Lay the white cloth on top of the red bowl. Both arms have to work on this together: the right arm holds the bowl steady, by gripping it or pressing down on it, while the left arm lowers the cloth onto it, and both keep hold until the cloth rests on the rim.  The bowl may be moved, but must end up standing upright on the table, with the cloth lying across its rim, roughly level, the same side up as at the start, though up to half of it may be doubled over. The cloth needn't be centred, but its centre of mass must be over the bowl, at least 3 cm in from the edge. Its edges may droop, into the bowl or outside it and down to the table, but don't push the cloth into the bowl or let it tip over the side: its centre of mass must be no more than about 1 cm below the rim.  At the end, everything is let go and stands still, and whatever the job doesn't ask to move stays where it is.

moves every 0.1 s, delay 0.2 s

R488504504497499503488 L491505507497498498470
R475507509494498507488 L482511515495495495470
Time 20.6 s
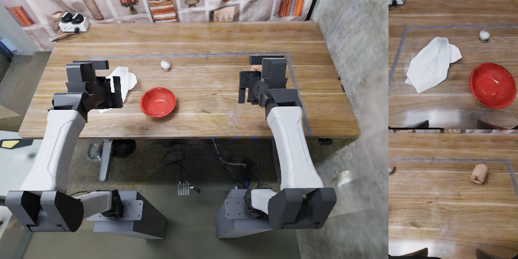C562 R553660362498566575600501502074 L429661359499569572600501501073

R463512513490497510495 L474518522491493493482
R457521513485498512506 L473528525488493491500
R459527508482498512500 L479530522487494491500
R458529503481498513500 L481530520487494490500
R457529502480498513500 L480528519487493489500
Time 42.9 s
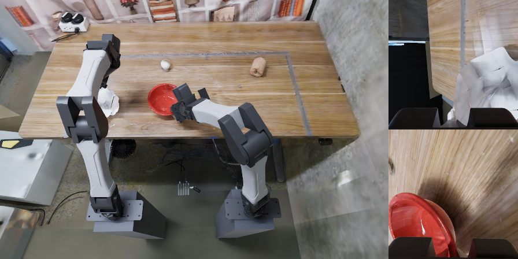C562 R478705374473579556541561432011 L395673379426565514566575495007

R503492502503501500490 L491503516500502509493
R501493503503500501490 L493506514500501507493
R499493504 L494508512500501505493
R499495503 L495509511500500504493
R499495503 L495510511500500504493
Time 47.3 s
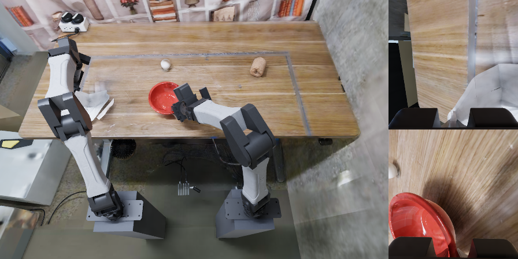C562 R479704375474577558540564434011 L366689384448585512585552498007

L498536499506503472493
L501528501506503477493
L503522504506503480493
L504520505505503482493
L503519506505502483493
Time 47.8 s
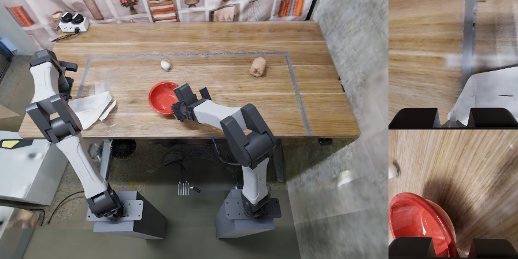C562 R479704375474577558540564434011 L361701380472595515596528501007

L504516504503502485493
L503513500502501486493
L503511497502501487493
L504510495501501488493
L505511494500501488493
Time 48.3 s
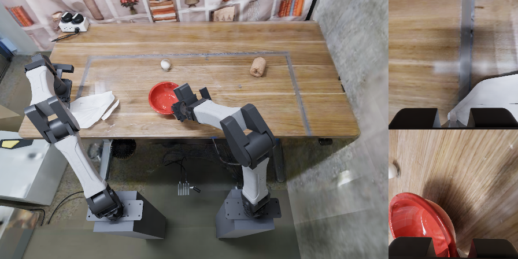C562 R479704375474577558540564434011 L360708383487597522599513501007

L505511495500501489493
L505508495499500491493
L506505494499500492493
L505502495499500494493
L505502494499500494493
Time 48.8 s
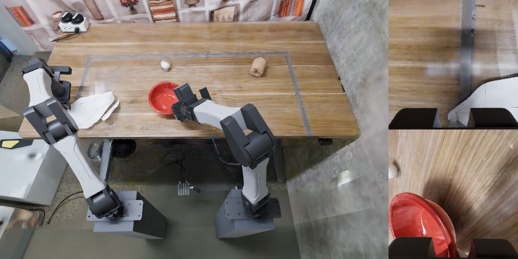C562 R479704375474577558540564434011 L360711383493597524600506501007

L505502494499500494493
L505502494499500494493
L505502494499500494493
L504502494499500494493
L504502494499500495493
L503502494499500496493
L503502495499500496493
L503502495499500496493
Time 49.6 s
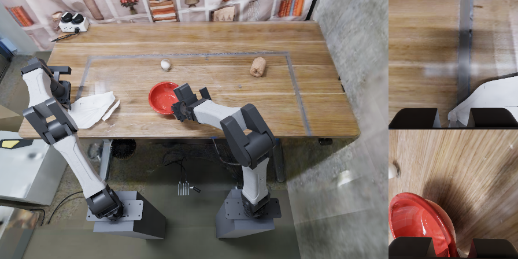C562 R479704375474577558540564434011 L360710383496597524600504501007

L503502495499500496493
L503502495498500497493
L503502495498500497493
L502502496499500497493
L502502497
L502502497
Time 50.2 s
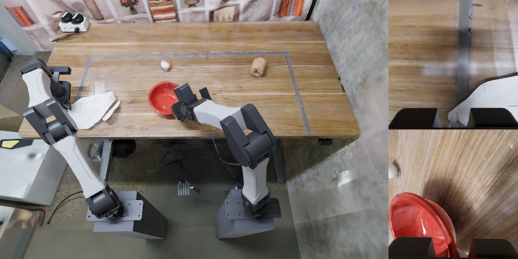C562 R479704375474577558540564434011 L361711383497597524600503501007

L502502497
L501502497
L501502497
L501502497
L501502497
L501502497
L501502497
L501502497
L501502498
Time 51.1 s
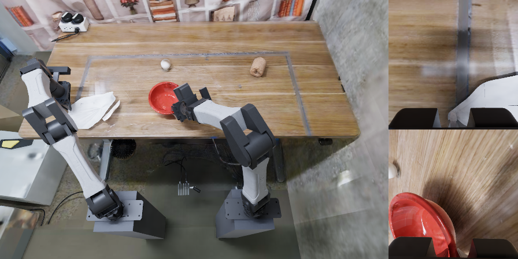C562 R479704375474577558540564434011 L361711382498597524600501501007

L502501498
L502501498499500499523
L501501498499500499523
L501500498499500500521
hold
L503488500501500501500
L505478500503500502500
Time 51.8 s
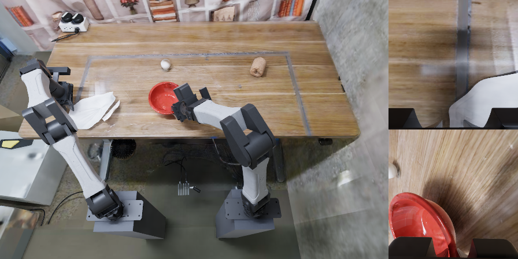C562 R479704375474577558540564434011 L361711382499597523600501501032

L515460501505500504540
L524443501506499505540
L538430504506499507530
L533438508506499507508
L544444505503498506500
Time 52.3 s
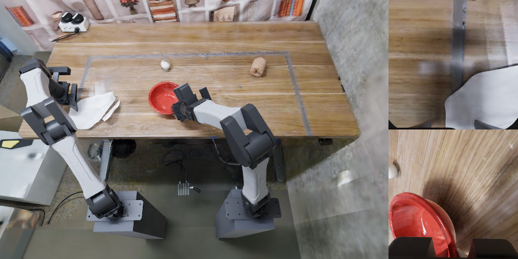C562 R479704375474577558540564434011 L364706381499597524600501501069

L545460499499497505500
L545467495496495505500
L546467495497495505500
L534468495499495505500
L532469496500495505500
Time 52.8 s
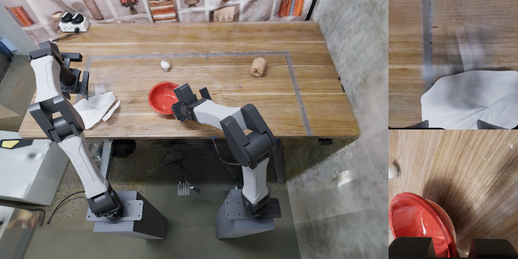C562 R479704375474577558540564434011 L380694385497597524600504498073

L533470497500495505500
L537471498500495505500
L540476500500496505500
L537482500500496504500
L529486498500495503500
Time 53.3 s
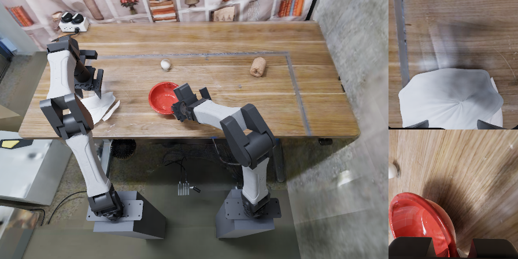C562 R479704375474577558540564434011 L393692385496598518600505499073

L520487498500495503500
L514490498500495504500
L511492499501496504500
L511495499501497504500
L510497499500497503500
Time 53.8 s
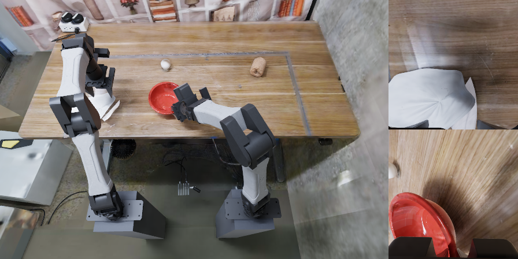C562 R479704375474577558540564434011 L406691386495599515600505499073

L510499499500497503500
L509500499500497503500
L510501499500498503500
L508501499500498503500
L505500500501498503500
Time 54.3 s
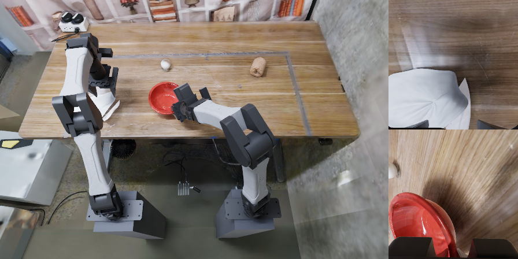C562 R479704375474577558540564434011 L409691386495599514600505500073

L503498501502498503500
L502498501502498504500
L502496503502498504500
L501494504503498504500
L502494504503498504500
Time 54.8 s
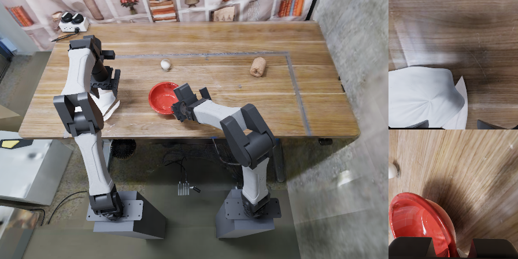C562 R479704375474577558540564434011 L410693385496599512600504500073

L502494504503498503500
L502494504503498503500
L502494504503498503500
L502494504503498503500
L502494504503498503500
L502494504503498503500
L502494504503498503500
L502494504503499503500
L501494504503499503500
L500494504503500502500
L498494504503500501500
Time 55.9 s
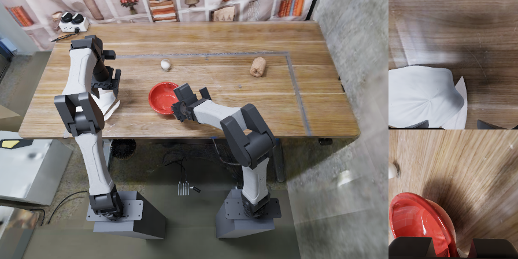C562 R479704375474577558540564434011 L410693385494599511600506501073

L498494504503500501500
L498494504503500501500
L498494504503500501500
L498494504503500501500
L498494504503500501500
L498494504503500501500
L499495504503500501500
L499495504503500500500
L500495503503500500500
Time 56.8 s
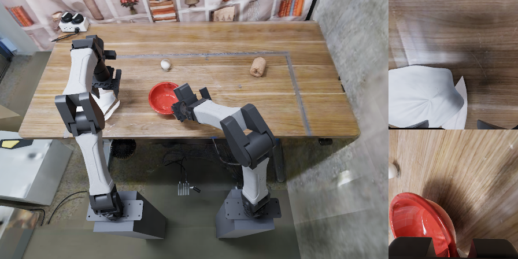C562 R479704375474577558540564434011 L411693385493599511600507501073

L500495502
L500495502
L500495501
L500495500
L500495500
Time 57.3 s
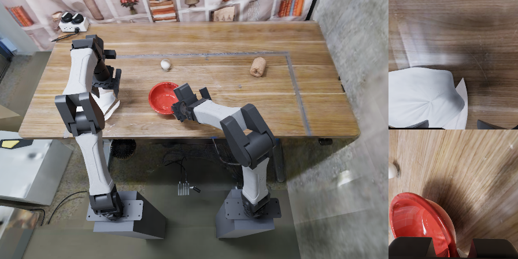C562 R479704375474577558540564434011 L410693386492599513600508502073

L500505501499501500500
L499514501496502499500
L499523501495502499500
L499534501493502499500
L499544497490502498500
L499548497489502498500
L499544496491502498500
L499538496493502499500
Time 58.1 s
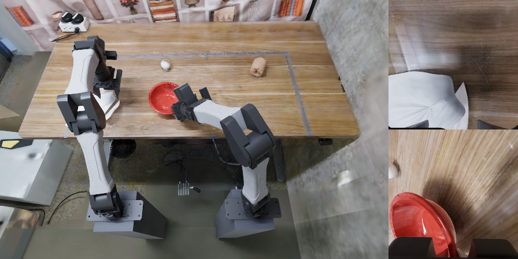C562 R479704375474577558540564434011 L410697387492599511600508501073

L499529496495502499500
L499523496495502499500
L499520496496502499460
L499519495495502499460
L500519494495502499460
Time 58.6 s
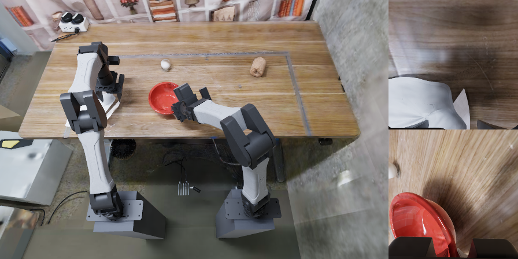C562 R479704375474577558540564434011 L410703388493599508600507501066

L500519493495502499462
L500519493495502498475
L501519494495502498477
L501518493495502498477
L501518493495502498477
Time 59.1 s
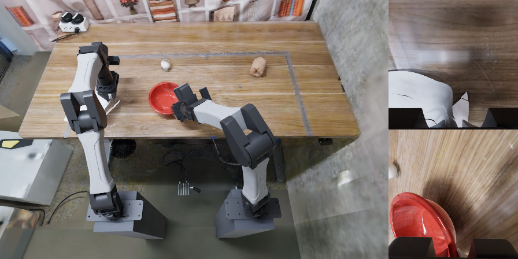C562 R479704375474577558540564434011 L410703388492599509600508501023

L501511493496499498490
L501503494497497498490
L504491494500493497490
L506479494502488496490
L510470493504484495490
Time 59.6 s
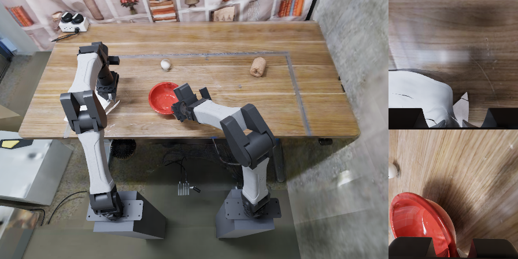C562 R479704375474577558540564434011 L410703388492599509600508501023

L514461492506482493490
L520458490505480492490
L525459489504480490490
L522472489501485491490
L518484488498491492490
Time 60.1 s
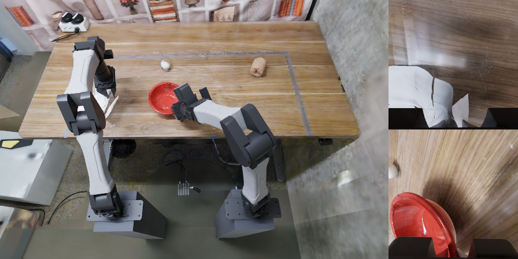C562 R479704375474577558540564434011 L412695389492599515598505521023

L514492488496496494490
L511494488496498494490
L510495489497499495490
L510497489496500495490
L509497489496500495490
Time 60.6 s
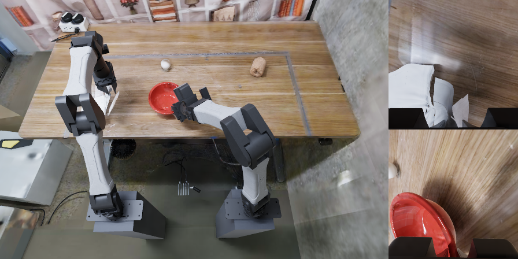C562 R479704375474577558540564434011 L415690389493598517595501531023

L509497489496501495490
L509497490497501495490
L508497490497501496490
L508497490497501496490
L508497490497501496490
L508497490497501496490
L508497490497501496490
L508497490497501496490
L507498490497501496490
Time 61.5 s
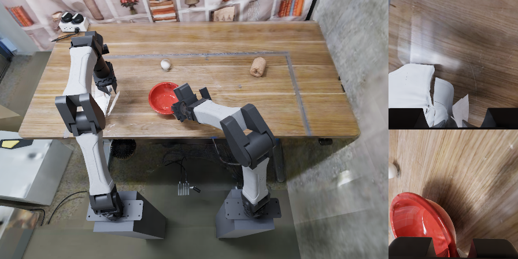C562 R479704375474577558540564434011 L415690388493598517595501532022

L506498491497501497490
L504499494498500498490
L503499496
L502500496
L502500497
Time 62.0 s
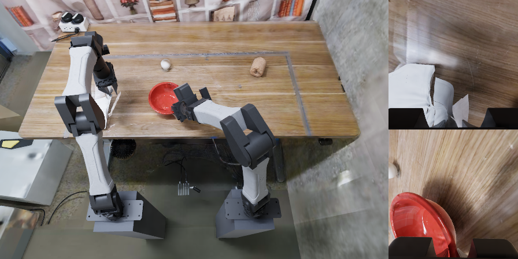C562 R479704375474577558540564434011 L417689387496599515595498532022

L502500497
L502499497
L501499497
L501499497
L515494495499500496490
L528489492499501493490
L541485491500501490490
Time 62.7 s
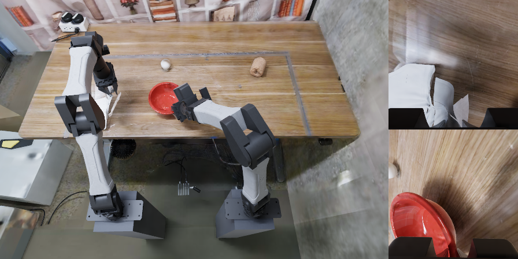C562 R479704375474577558540564434011 L417689387497599515595498532022

L547481490501501489490
L543483491501500489490
L541486492500499489490
L541489493500498489490
L538492494499497489490
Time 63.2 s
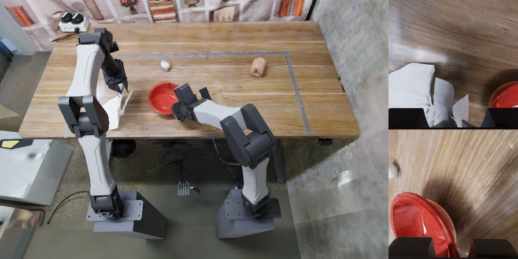C562 R479704375474577558540564434011 L430684385506598517595489529022

L542492496500497489490
L544491500502497489490
L541492502502497489490
L543493508505497489490
L544494515506496489490
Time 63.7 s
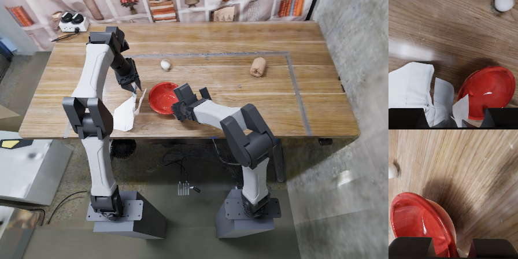C562 R479704375474577558540564434011 L448680383519597517592477530022

L541495517507496490490
L543497522508495490490
L544499525509495489490
L540501526508495490490
L540507526508495490490
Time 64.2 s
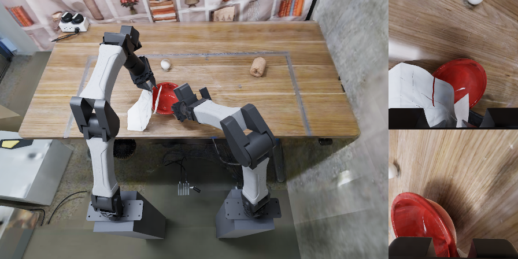C562 R479704375474577558540564434011 L462678384527594520589467531022

L538510526507495491490
L534514524505495492490
L530515523505496493490
L527518522504497494490
R498500499 L524522520502497495490
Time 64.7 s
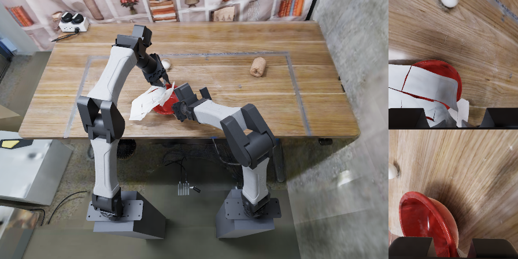C562 R479704375474577558540564434010 L476677389534589529584457532021

L522522517501498495490
L517524515500498496490
L514528512498499497490
L512530511498499498490
L512530512
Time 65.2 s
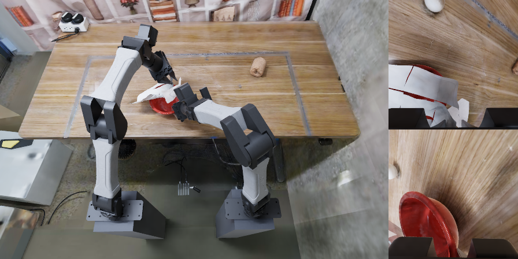C562 R479704375474577558540564434010 L482676393537586535582452531021

L513531511
L513530511
L510529510
L507528509
L505527509
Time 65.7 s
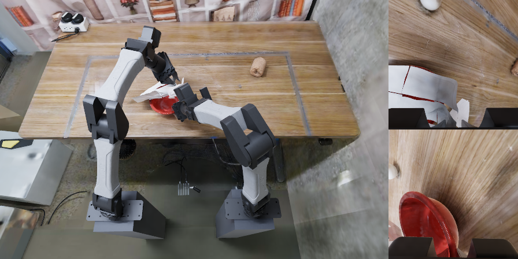C562 R479704375474577558540564434010 L484678394538585536581451532021

L504526509
L504526508
L504526508
L504526508
L504526508
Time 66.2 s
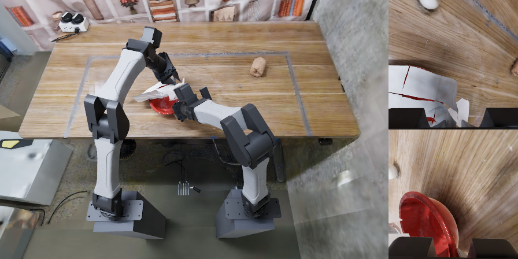C562 R479704375474577558540564434010 L485679394538585536581450532021

L504526508
L504526508
L504526508
L504526508
L503524506
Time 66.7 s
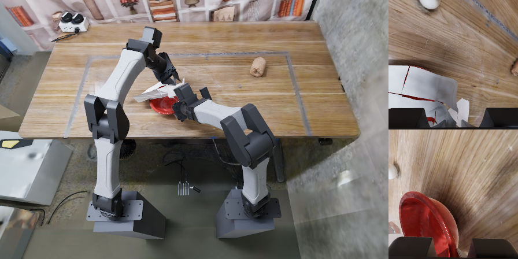C562 R479704375474577558540564434010 L485679394538585536581450532021

L502516503
L501506502
hold
hold
hold
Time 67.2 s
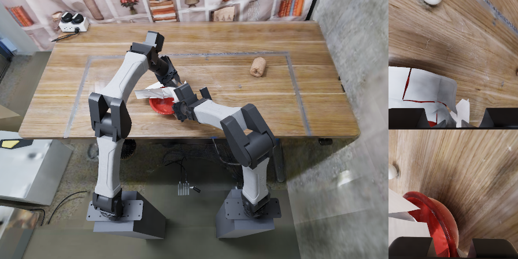C562 R479704375474577558540563434010 L486685396539586533581451533021

hold
hold
hold
hold
hold
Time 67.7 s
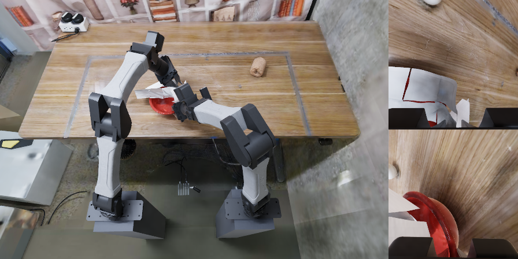C562 R479704375474577558540563434010 L486685396539586534581451533021

hold
hold
hold
hold
hold
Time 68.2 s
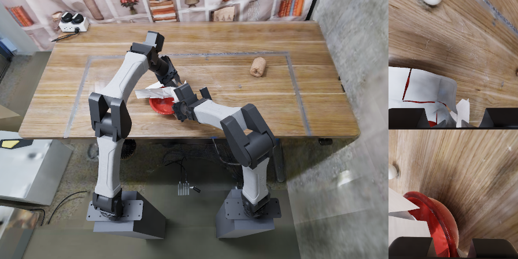C562 R479704375474577558540563434010 L486686396539586534581451533021

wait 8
L495492498504498505490
L490485497507496511490
L485479495512494514490
L480471494516493515490
L473463492516491518490
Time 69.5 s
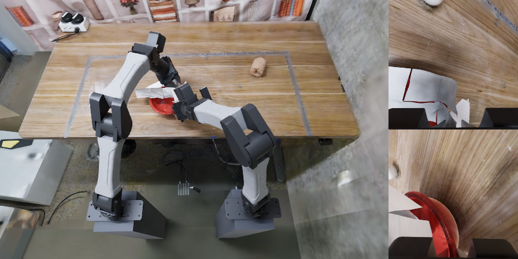C562 R479704375474577558540563434010 L486687396535587535582454533020

L468456494515491521490
L465454492513491524490
L462456487510491525490
L457455483507491527490
L453452480506491527490
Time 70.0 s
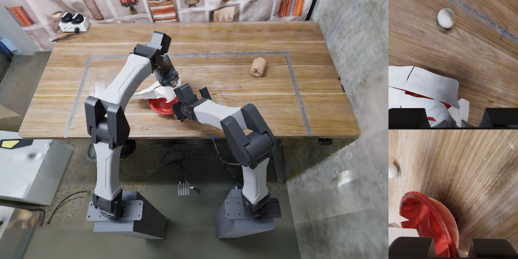C562 R479704375473577558540564434010 L481682394512587548589469535020

L448452477504491528490
L444456474501492528490
L442461471499492527490
L444466471498493525490
L453472474497495520490
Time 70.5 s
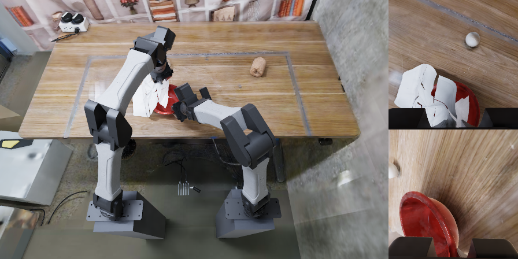C562 R479703375473577558540564434010 L470673392484585551590492542020

L457472476498496516490
L462471479499497513490
L464471481500498510490
L468471481500499509490
L472473482501499507490
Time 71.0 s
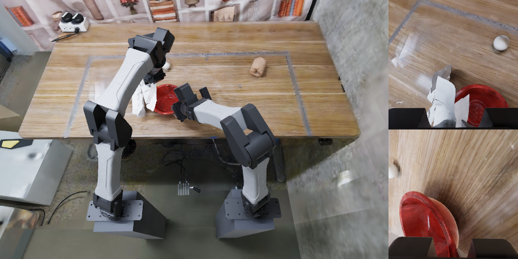C562 R479703375473577558540564434010 L459671386463581545587513548020

L472475483500499506490
L473478483500499505490
L473479484500499505490
L473478484500498505490
L474477486501499505490
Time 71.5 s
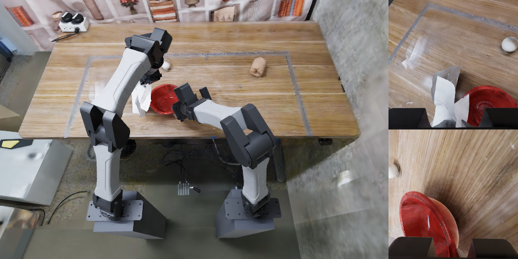C562 R479703375473577558540564434010 L455669384458579544586518548020

L477477486501499504490
L479478486501499504490
L482477488502499503490
L483478488502500503490
L484478488
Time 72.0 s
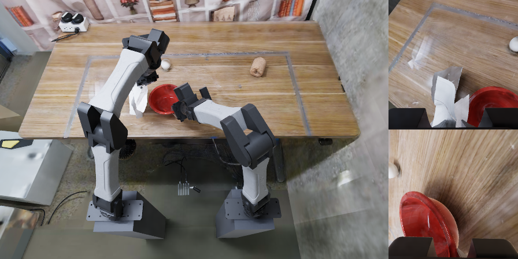C562 R479703375473577558540564434010 L451669383455578543584522549020

L484478488
L485478490
L485478490
L485478490
L485478490
L485478490
L487479491
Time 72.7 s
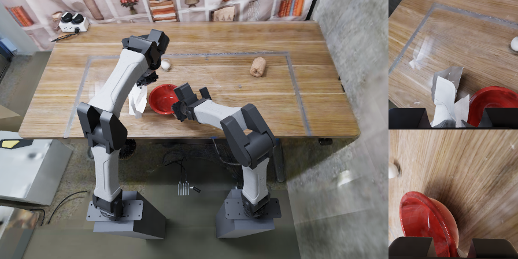C562 R479703375473577558540564434010 L451669382454578542584523549019

L490485493
L494494494
L497501495
L498504496497500501490
L499503497
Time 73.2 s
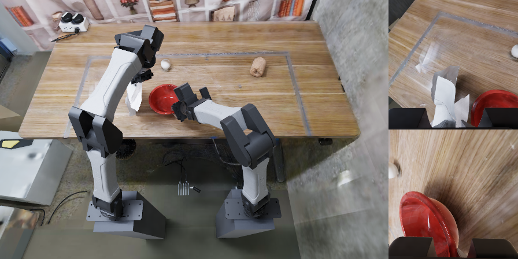C562 R479703375473577558540564434010 L448662381454576546584521550019

L499503497
L499503497
L499503497
L499502497
L499502497
L499502497
L499502498
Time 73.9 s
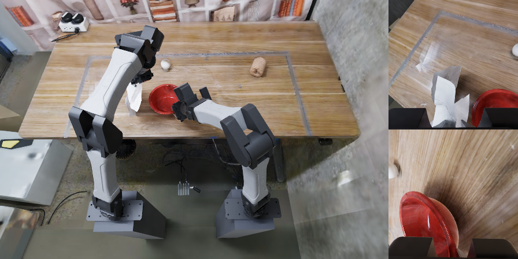C562 R479703375473577558540564434010 L447663380453576545584522550019

L500502499
L500502499
L501503500497501493490
L503503500495503486490
L505504501493505479490
L509502501493507475490
L515499502495509472490
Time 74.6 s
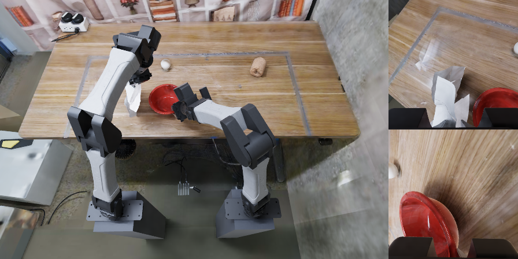C562 R479703375473577558540564434010 L446664380457579543585520549019

L520497502496510470490
L523495503497510469490
L523492504498510469490
L523490506499510469490
L523490507500510469490
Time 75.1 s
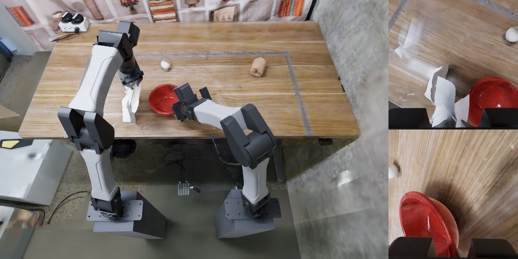C562 R479703375473577558540564434010 L445667380482592535589500545019

L523491507500510469490
L523493507499510469490
L523495508499510469490
L523497509499510469490
L522499510499510469490
